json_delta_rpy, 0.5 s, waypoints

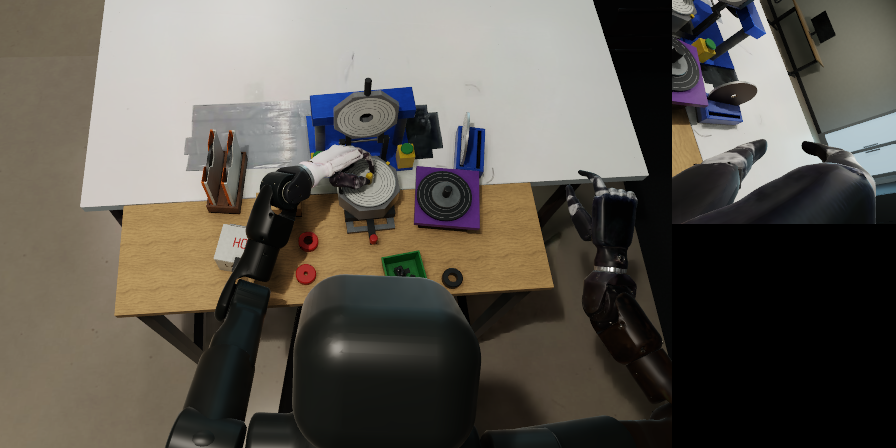R 492 -381 256, 85 45 -26, 42 -31 85, 28, tips -19 83 182, -20 130 191, -27 87 128, -44 92 126, -64 97 121. L 557 -13 109, -14 -69 -71, 92 -36 17, 15, tips -2 107 162, -4 148 168, 13 111 115, 30 104 112, 46 110 111. Camera -16 42 1180, 40 1 -92, 5 -100 1

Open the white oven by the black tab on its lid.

{"right": {"position": {"x": 0.0, "y": -0.1, "z": -0.1}, "rotation": {"roll": 0.0, "pitch": 0.1, "yaw": 0.0}, "grip": 0.33, "index": {"index_x": 0.0, "index_y": -0.1, "index_z": 0.0}}, "left": {"position": {"x": -0.9, "y": 2.6, "z": -9.8}, "rotation": {"roll": 0.7, "pitch": 0.7, "yaw": 0.5}, "grip": 0.38, "thumb": {"thumb_x": -0.1, "thumb_y": -4.3, "thumb_z": 1.2}, "index": {"index_x": -0.1, "index_y": 5.1, "index_z": 0.7}}}
